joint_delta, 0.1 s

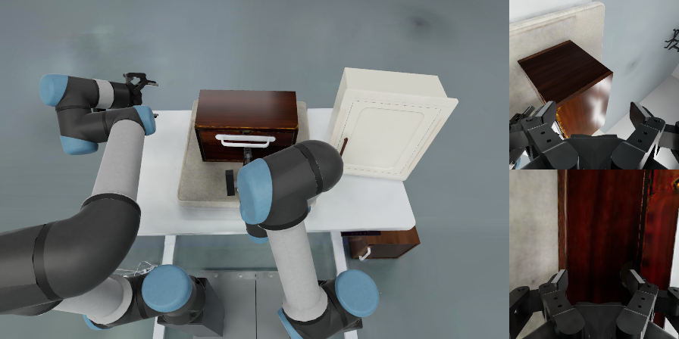R joints -152 -55 135 -237 -110 -81, 472 57 132, 92 10 -37, 37 3 93, 70. L joints -166 -92 111 -139 -133 -75, 526 345 363, 52 -57 -63, 77 0 64, 85. Camera -146 23 1050, 53 1 -85, 2 -100 1

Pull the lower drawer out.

R493513486499508497501 L500500500500500500501
